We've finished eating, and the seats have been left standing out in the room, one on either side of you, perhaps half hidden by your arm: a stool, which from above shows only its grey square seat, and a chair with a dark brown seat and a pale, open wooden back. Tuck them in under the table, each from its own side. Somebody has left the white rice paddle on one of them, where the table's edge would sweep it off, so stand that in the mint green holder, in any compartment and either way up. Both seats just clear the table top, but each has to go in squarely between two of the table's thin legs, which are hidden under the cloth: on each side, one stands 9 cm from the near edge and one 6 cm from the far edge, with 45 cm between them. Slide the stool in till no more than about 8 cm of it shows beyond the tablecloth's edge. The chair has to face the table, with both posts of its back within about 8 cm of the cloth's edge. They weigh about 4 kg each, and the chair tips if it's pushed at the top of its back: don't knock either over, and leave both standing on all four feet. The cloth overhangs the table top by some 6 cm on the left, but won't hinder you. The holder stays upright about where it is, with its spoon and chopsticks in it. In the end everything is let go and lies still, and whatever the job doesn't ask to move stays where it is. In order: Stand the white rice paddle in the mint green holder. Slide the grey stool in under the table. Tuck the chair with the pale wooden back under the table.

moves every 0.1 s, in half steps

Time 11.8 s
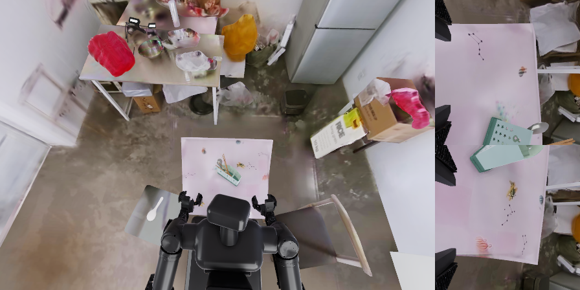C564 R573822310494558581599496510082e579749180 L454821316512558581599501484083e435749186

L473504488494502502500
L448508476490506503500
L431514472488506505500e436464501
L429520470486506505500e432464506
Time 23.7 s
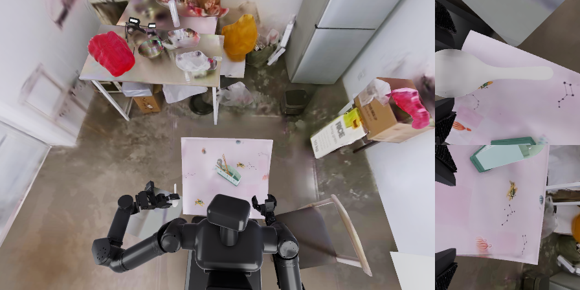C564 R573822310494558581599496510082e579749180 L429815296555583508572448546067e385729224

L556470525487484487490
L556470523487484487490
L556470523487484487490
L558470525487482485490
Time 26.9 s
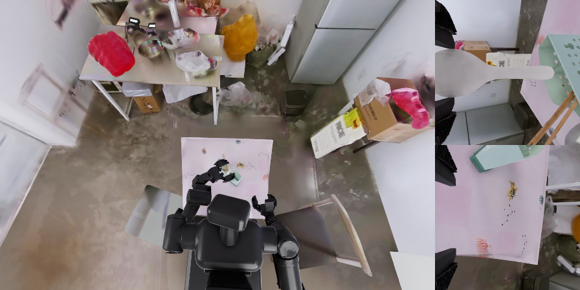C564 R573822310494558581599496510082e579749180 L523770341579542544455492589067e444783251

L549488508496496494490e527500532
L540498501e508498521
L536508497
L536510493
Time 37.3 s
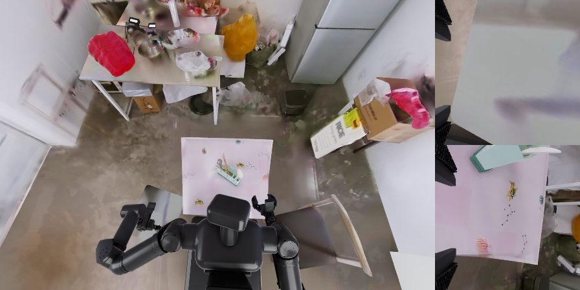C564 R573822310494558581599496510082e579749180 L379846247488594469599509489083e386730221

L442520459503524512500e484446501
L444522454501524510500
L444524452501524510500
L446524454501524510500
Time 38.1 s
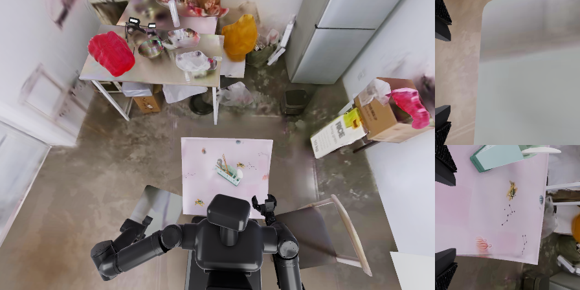C564 R573822310494558581599496510082e579749180 L356856233466592481588524460083e384720220

L476512476
L472514480
L470512478
L477510486
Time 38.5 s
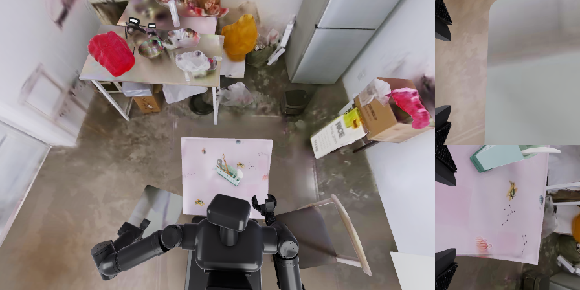C564 R573822310494558581599496510082e579749180 L351858229466592481588524459083e384720220

L481508488
L485508489
L487506493
L490506495
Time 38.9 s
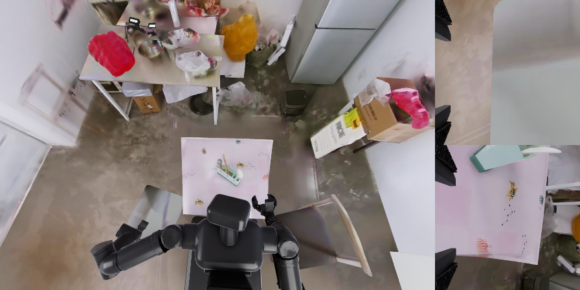C564 R573822310494558581599496510082e579749180 L348860227466592481588524459083e384721220

L490506495
L489506493500502502500
L492504495
L498502496
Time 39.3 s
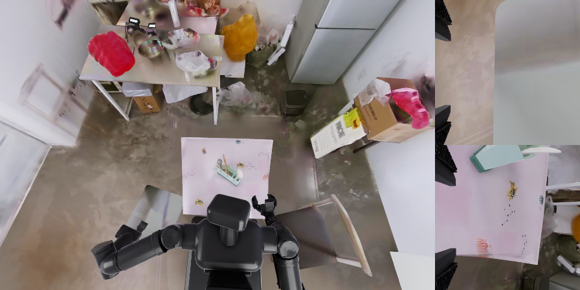C564 R573822310494558581599496510082e579749180 L346860226465592481587525458083e384722221

hold
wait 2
L500530500
L502560502
L502546506
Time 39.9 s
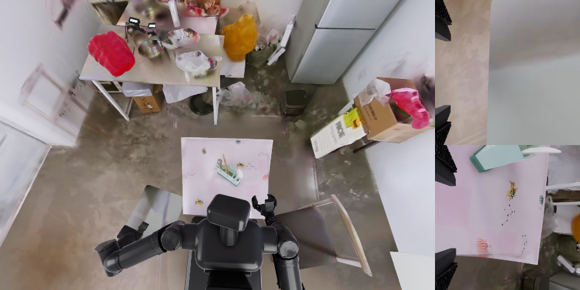C564 R573822310494558581599496510082e579749180 L346867226465592481587525458083e385728222

L505548510
L502562502
L506546501
L507542509
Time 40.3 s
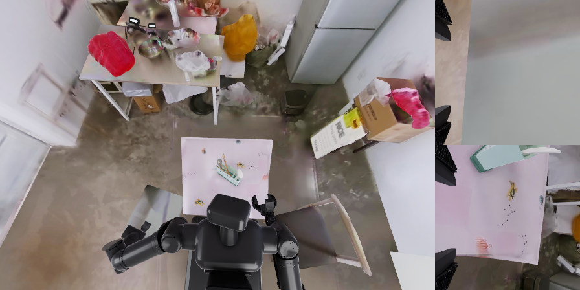C564 R573822310494558581599496510082e579749180 L346876226465592481587525458083e388737223

L503550512
L511536517
L512512529
L509502531
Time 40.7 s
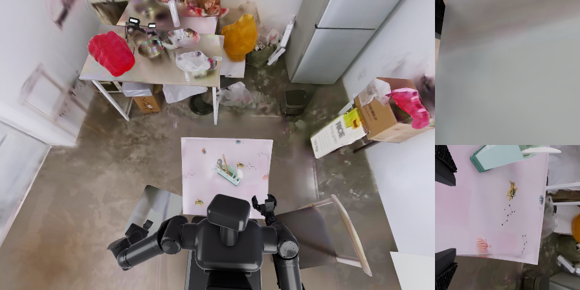C564 R573822310494558581599496510082e579749180 L347882230465592481587525458083e391743224

L510502529
L505500536
L502502544504504498500
L496502554506506498500
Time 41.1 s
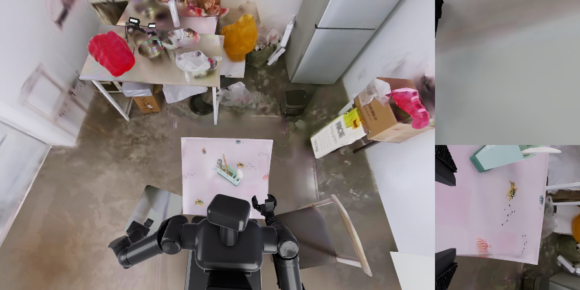C564 R573822310494558581599496510082e579749180 L348882231465591478587524457083e390744226

L492502567506508500500
L489502581508512499500
L491502583508512497500
L489504581508514497500
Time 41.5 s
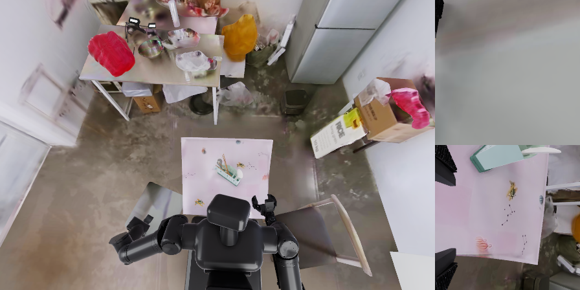C564 R573822310494558581599496510082e579749180 L345881238464591480585524453083e390745229

L483504584508516499500
L482502596508518497500
L482502602508520497500
L481504606508522497500
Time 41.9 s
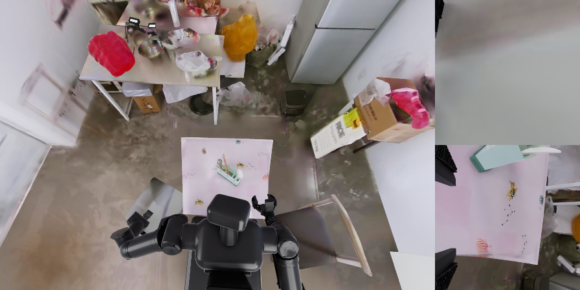C564 R573822310494558581599496510082e579749180 L339881249462591484579524444083e390747235

L484504602506520498500
L490504599506520498500
L496504603508520497500
L502506600508520495500
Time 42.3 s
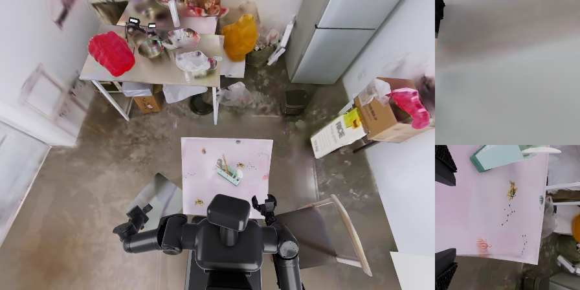C564 R573822310494558581599496510082e579749180 L333881266459591490570524433083e391750242

L506508598506520496500
L510508597506520496500
L516508601506520496500
L522508600505520494500
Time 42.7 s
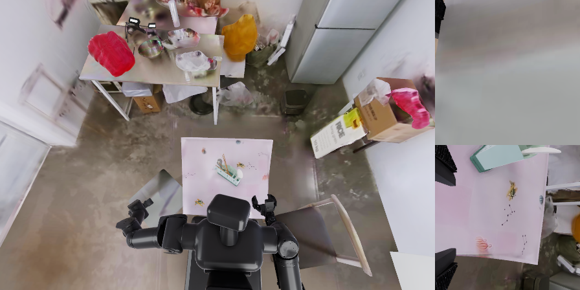C564 R573822310494558581599496510082e579749180 L331880281458591495561524425083e393753248

L528510598505518494500
L532510596505518494500
L538510595505520494500
L544512597505520494500
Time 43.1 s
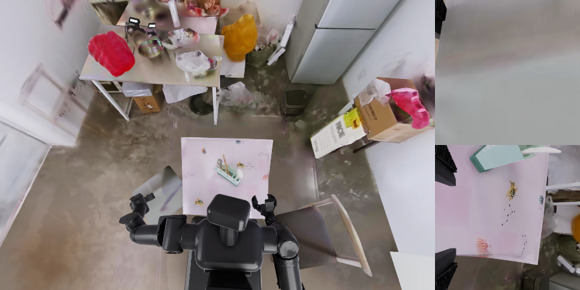C564 R573822310494558581599496510082e579749180 L331880293458591500553525419083e395755254

L548514592503518494500
L554514590503518494500
L560514593503518492500
L568514591503518492500
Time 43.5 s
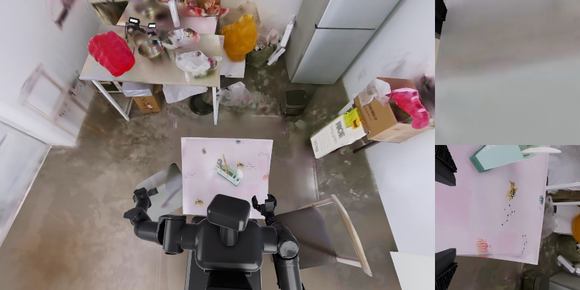C564 R573822310494558581599496510082e579749180 L335880309457590505543525413083e399758262

L572514588503518492500
L573516580503516492500
L570516570503514492500
L565516559503512492500
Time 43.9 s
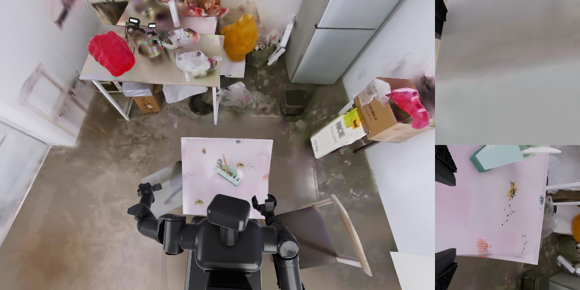C564 R573822310494558581599496510082e579749180 L340879320458590508536525410083e401759266

L556516542503510492500
L553516534503508492500
L553516534501508492500
L557516537501508492500
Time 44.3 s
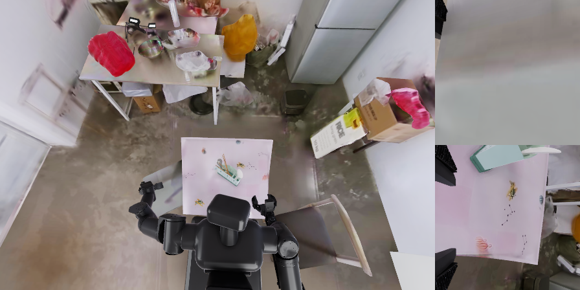C564 R573822310494558581599496510082e579749180 L343879324458590510534525409083e402760268

L557516537503508490500
L555516532503508492500
L553516530501508492500
L553516530501508492500
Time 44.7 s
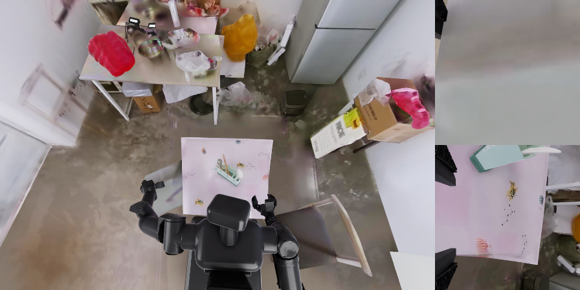C564 R573822310494558581599496510082e579749180 L345879327459590511532525409083e403760269

L553516530501506492500
L548516524501506492500
L546516520501506492500
L544516516501504492500
